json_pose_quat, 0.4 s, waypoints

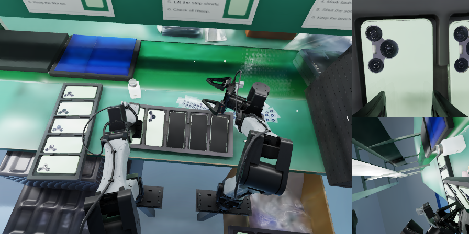R 359 -81 219, 44 90 -5, -21 5 -98, 98. L 264 205 87, 64 -4 -76, -6 -100 0, 44. Camera -126 16 832, 51 2 -86, 7 -100 1
{"right": {"position": [0.359, -0.081, 0.219], "rotation": [0.683, -0.685, 0.240, -0.084], "gripper": 0.098}, "left": {"position": [0.264, 0.205, 0.087], "rotation": [0.011, 0.939, -0.028, 0.343], "gripper": 0.044}}

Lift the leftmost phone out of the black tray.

{"right": {"position": [0.359, -0.081, 0.220], "rotation": [0.683, -0.685, 0.242, -0.083]}, "left": {"position": [0.269, 0.210, 0.096], "rotation": [-0.002, 0.934, -0.028, 0.356]}}
